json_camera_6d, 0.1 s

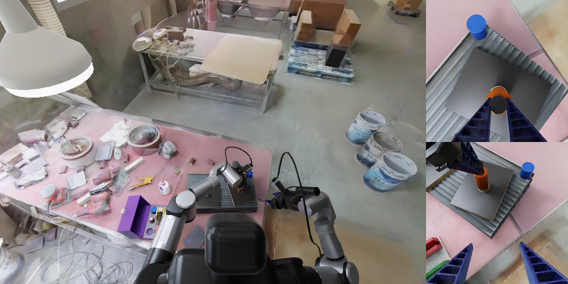R 309 299 1057, -42 12 90, 79 -45 42, 61. L 172 255 1181, 37 34 86, 65 57 -50, 20. Camera 1234, 2 -66 -75
{"right": {"position": [0.309, 0.299, 1.057], "rotation": [-0.454, -0.886, -0.093, 0.789, -0.448, 0.422], "gripper": 0.061}, "left": {"position": [0.172, 0.255, 1.181], "rotation": [0.666, -0.746, 0.003, 0.646, 0.575, -0.502], "gripper": 0.020}}

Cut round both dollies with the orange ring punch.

{"right": {"position": [0.309, 0.299, 1.057], "rotation": [-0.453, -0.887, -0.093, 0.789, -0.447, 0.422], "gripper": 0.062}, "left": {"position": [0.172, 0.241, 1.168], "rotation": [0.670, -0.743, 0.008, 0.646, 0.577, -0.499], "gripper": 0.006}}
